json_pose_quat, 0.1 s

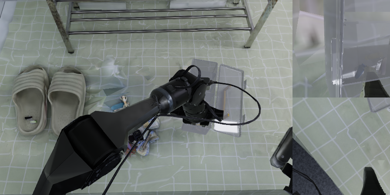R 153 -271 161, 39 12 -91, 78 -57 26, 30. L 289 -109 42, -2 -28 -96, -21 -93 28, 23. Camera 9 49 761, 45 0 -89, -1 -100 0
{"right": {"position": [0.153, -0.271, 0.161], "rotation": [0.040, 0.861, 0.463, 0.206], "gripper": 0.030}, "left": {"position": [0.289, -0.109, 0.042], "rotation": [0.144, 0.984, -0.109, 0.005], "gripper": 0.023}}

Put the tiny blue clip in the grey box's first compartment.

{"right": {"position": [0.153, -0.272, 0.161]}, "left": {"position": [0.290, -0.104, 0.055], "rotation": [0.145, 0.984, -0.108, 0.005], "gripper": 0.022}}
